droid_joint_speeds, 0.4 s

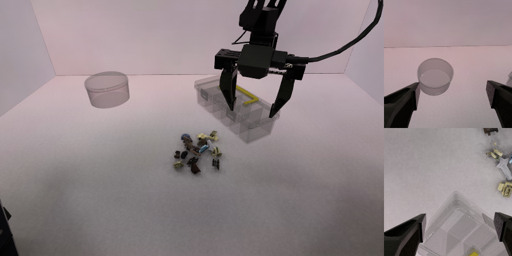R joints 33 12 29 -2 48 -123, 288 -102 111, 0 0 -100, 35 94 0, 69. L joints -5 -55 61 -5 19 0, 270 268 335, 90 -12 -42, -9 -99 9, 69. Camera -101 11 337, 81 1 -59, 1 -100 -1

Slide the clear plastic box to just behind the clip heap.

[-0.02, 0.24, 0.02, -0.02, -0.26, 0.04, 0.00, 0.00, 0.00, 0.00, 0.00, 0.00, 0.00, 0.00]
